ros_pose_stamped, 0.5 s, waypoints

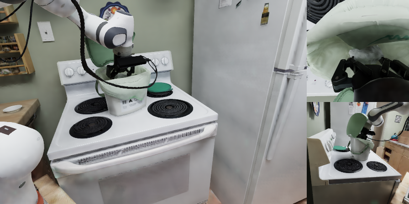R 585 239 145, 9 37 -93, -95 31 3, 84. Camera 7 -445 396, 71 57 -40, 61 -79 -6
pose: {position: {x: 0.5847, y: 0.2387, z: 0.1447}, orientation: {x: -0.576, y: 0.794, z: 0.124, w: 0.148}}
gripper: {position: 0.0843}

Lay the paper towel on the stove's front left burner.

pose: {position: {x: 0.5880, y: 0.2438, z: 0.1480}, orientation: {x: -0.583, y: 0.786, z: 0.130, w: 0.160}}
gripper: {position: 0.0547}
